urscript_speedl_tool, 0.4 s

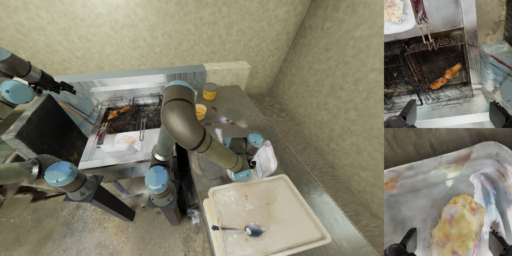R 321 875 435, 0 100 0, -94 0 33, 88. L -703 464 685, 2 87 50, -100 0 4, 87. Camera 898, 0 74 67, 100 0 0

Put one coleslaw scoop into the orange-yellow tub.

speedl(in_tool([-0.001, 0.001, -0.002, 0.00, 0.00, 0.00]), a=5) # right
rq_move(173) # right
speedl(in_tool([0.000, 0.000, 0.000, 0.00, 0.00, 0.00]), a=5) # left
rq_move(1) # left
